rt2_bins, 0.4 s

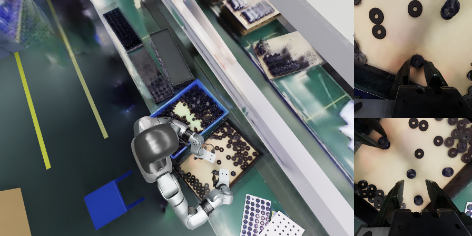R 242 -258 59, 24 34 -91, 81 -58 -1, 45. L 231 -119 16, 23 -31 -92, -81 -58 -1, 26. Camera 79 -69 984, 12 24 -96, 88 -47 0

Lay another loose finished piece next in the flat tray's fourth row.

0 128 140 119 129 129 136 113 142 154 179 81 95 166 216
